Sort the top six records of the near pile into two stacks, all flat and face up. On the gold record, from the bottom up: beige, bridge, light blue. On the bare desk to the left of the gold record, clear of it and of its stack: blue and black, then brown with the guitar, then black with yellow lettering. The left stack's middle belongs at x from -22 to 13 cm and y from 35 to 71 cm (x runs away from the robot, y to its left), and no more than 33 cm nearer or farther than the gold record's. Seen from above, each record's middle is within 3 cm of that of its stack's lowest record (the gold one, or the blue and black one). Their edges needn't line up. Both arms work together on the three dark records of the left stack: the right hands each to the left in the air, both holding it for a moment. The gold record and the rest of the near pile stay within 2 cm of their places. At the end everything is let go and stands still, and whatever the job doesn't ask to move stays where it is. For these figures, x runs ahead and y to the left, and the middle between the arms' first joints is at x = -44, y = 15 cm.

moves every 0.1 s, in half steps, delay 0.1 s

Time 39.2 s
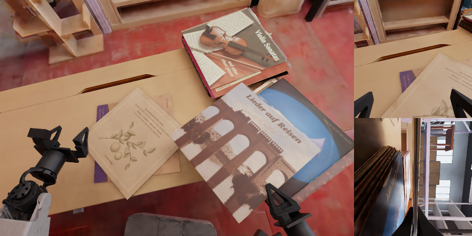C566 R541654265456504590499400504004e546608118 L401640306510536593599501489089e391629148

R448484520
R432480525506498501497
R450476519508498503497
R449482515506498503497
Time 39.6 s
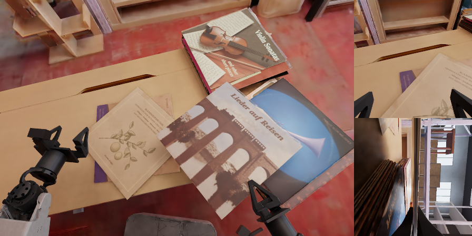C566 R530654267455504589499400504004e542611119 L401640306510536593599501489089e391629148

R444486518506498501497
R430482524506498501497
R450478519508498503497e473518509
R452480517506498503497
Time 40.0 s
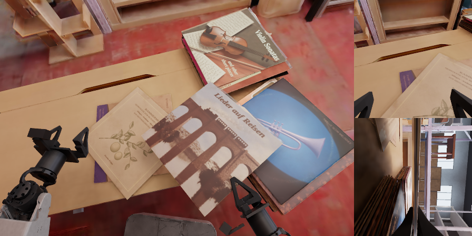C566 R518655269452505588498400505004e538614120 L401640306510536593599501489089e391629148

R446484518506500503497
R430482524506498503497
R448478518507498505497
R450480517506500503497
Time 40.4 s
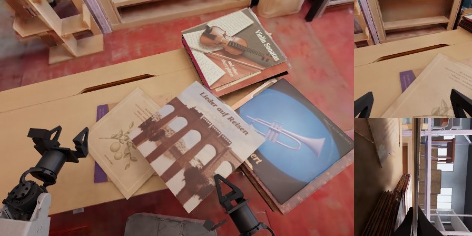C566 R507655272451505587499400505004e533617122 L401640306510536593599501489089e391629148

R448482520506500501497
R430482524506498501497
R446478518506498503497
R452478519506500503497e488514515
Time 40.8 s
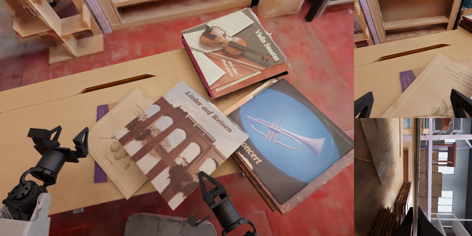C566 R496656274449506586499400506004e529619124 L401640306510536593599501489089e391629148

R448482522506500501497e488514517
R432482525506498501497
R450480517506496503497
R452482517506498503497
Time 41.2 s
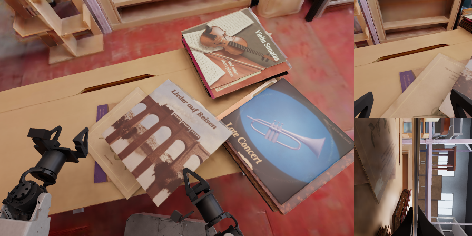C566 R484656277448506585498400505004e525622127 L401640306510536593599501489089e391629148

R444488518506498501497
R432488523506500501497
R450480519507500505497
R450480517505498506497
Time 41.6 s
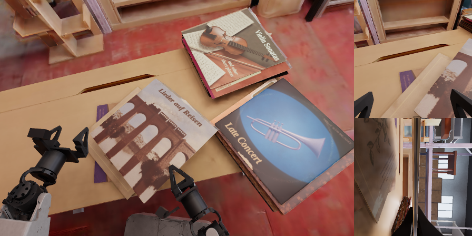C566 R473656279446506584497400505004e521625130 L401640306510536593599501489089e391629148

R444486520
R432488525
R428486524506498503497e473518531
R434490519504496504497e481516528
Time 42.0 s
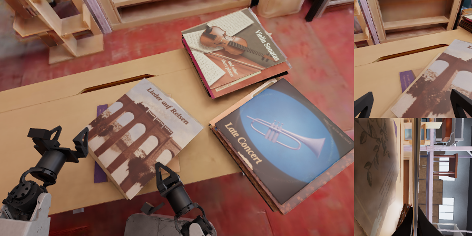C566 R462657282445506584497400506004e515627133 L401640306510536593599501489089e391629148

R468494518
R494502515502502500497
R499510512500504498497
R497516506
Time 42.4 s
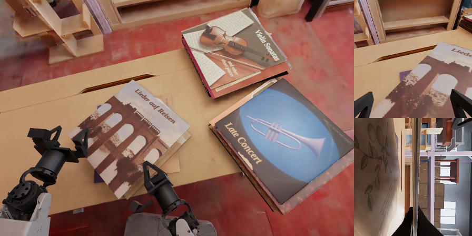C566 R455660283444508582497400508004e513629136 L401640306510536593599501489089e391629148

R499512506500502500497
R499502506
R499498508502500500497
R499496508
